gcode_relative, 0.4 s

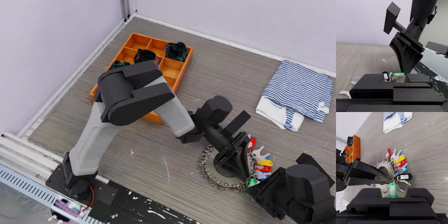R 154 -125 55, 53 41 -74, -12 -83 -55, 18. L 206 -100 31, -37 -92 -17, -92 34 18, 15. Camera -126 -3 719, 53 22 -82, 40 -92 1

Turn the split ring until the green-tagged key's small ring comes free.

T1 G91 G1 X0.0 Y0.0 Z0.0 A0.0 B0.0 C0.0 S0.0
T2 G91 G1 X-1.8 Y-8.4 Z-0.3
